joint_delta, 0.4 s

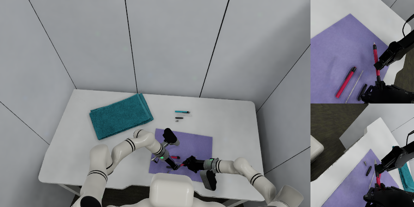R joints 19 97 -134 -62 -70 -37 27, 303 -85 63, 21 70 -68, 65 42 64, 9. L joints -58 -115 128 42 94 57 -151, 284 -40 67, -14 -49 -86, -79 -47 39, 9. Camera -44 44 1316, 48 3 -87, 5 -100 -1

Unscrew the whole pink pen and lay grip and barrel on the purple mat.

R491518540548534456420491 L507510511489456502514491
